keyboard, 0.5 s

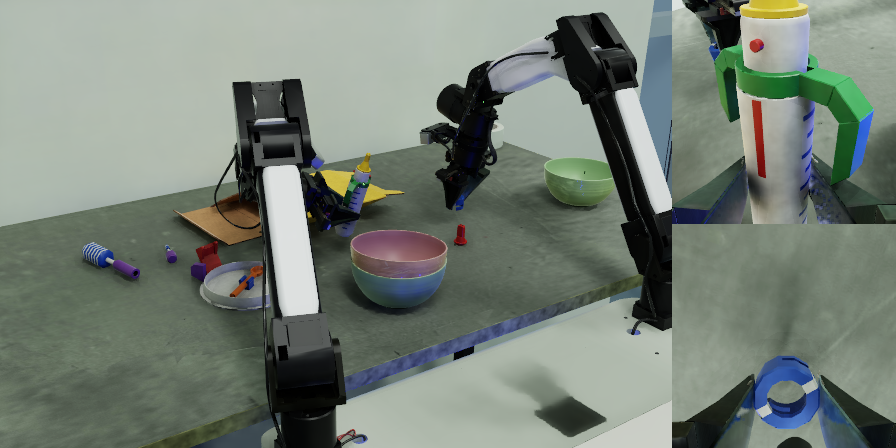R 230 549 1440, -16 97 16, 66 -2 75, 33. L 25 505 1277, 85 40 36, 30 20 -93, 33. Camera 592, 0 38 92, 100 0 0

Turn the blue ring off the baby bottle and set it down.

R> d4 f23 w5 e3 x33 L> x33
